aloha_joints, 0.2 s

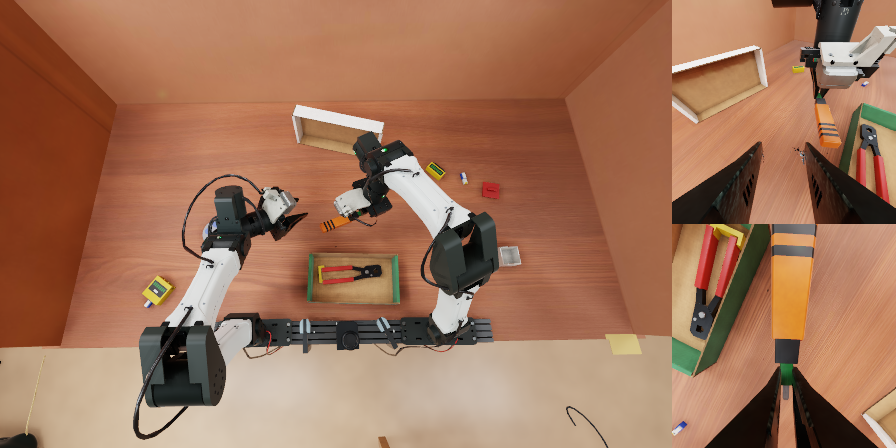R joints 26 115 94 -71 -14 -91, 319 -52 101, -13 20 -97, 90 44 -3, 11. L joints -1 74 35 -4 51 37, 310 120 151, 47 -77 -43, -86 -52 -1, 44. Camera 39 25 878, 30 0 -95, -1 -100 0
[-0.011, 1.293, 0.615, -0.072, 0.887, 0.638, 0.47, 0.459, 1.999, 1.643, -1.244, -0.236, -1.584, 0.12]

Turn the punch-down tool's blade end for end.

[-0.005, 1.298, 0.593, -0.066, 0.910, 0.659, 0.47, 0.521, 1.814, 1.428, -1.163, -0.169, -1.407, 0.00]
